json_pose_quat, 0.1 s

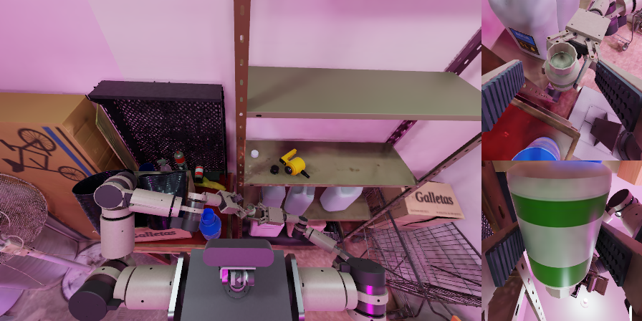R 338 -59 215, 1 96 27, -100 0 1, 53. L 325 -30 318, 28 -55 -79, -90 -44 0, 60. Camera -69 10 1147, 62 -2 -78, 1 -100 3
{"right": {"position": [0.338, -0.059, 0.215], "rotation": [0.563, -0.424, 0.429, 0.564], "gripper": 0.053}, "left": {"position": [0.325, -0.030, 0.318], "rotation": [0.171, 0.802, -0.500, 0.279], "gripper": 0.060}}

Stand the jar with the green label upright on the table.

{"right": {"rotation": [0.563, -0.425, 0.430, 0.564], "gripper": 0.013}, "left": {"position": [0.324, -0.030, 0.317], "rotation": [0.174, 0.803, -0.499, 0.275]}}
